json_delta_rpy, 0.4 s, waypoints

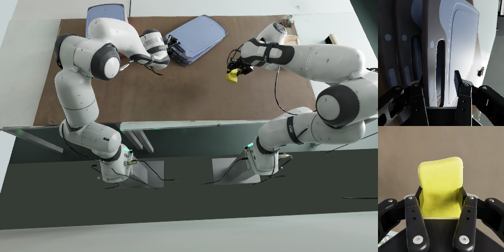R 375 -255 103, 6 37 -93, -15 -92 -37, 51. L 610 47 63, 54 -64 -54, 35 -41 84, 45. Camera -289 23 1041, 36 -2 -93, -4 -100 1

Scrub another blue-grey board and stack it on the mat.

{"right": {"position": {"x": -0.5, "y": 0.0, "z": -0.1}, "grip": 0.13}, "left": {"position": {"x": -37.1, "y": 45.6, "z": 3.7}, "rotation": {"roll": 0.1, "pitch": -0.3, "yaw": -0.4}, "grip": 0.57}}
